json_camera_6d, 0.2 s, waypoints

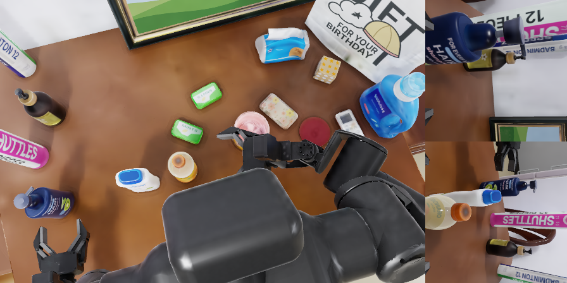R 9 41 837, -91 7 41, 2 -98 20, 95. L -367 203 891, -22 -87 43, 98 -19 10, 80. Camera 1060, 0 -21 -98
{"right": {"position": [0.009, 0.041, 0.837], "rotation": [-0.419, -0.193, -0.887, 0.016, -0.979, 0.205], "gripper": 0.095}, "left": {"position": [-0.367, 0.203, 0.891], "rotation": [0.007, -0.446, -0.895, 0.976, -0.191, 0.102], "gripper": 0.080}}

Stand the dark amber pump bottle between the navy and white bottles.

{"right": {"position": [0.009, 0.041, 0.838], "rotation": [-0.424, -0.187, -0.886, 0.010, -0.979, 0.202], "gripper": 0.096}, "left": {"position": [-0.326, 0.110, 0.879], "rotation": [-0.043, -0.260, -0.965, 0.854, -0.511, 0.100], "gripper": 0.087}}
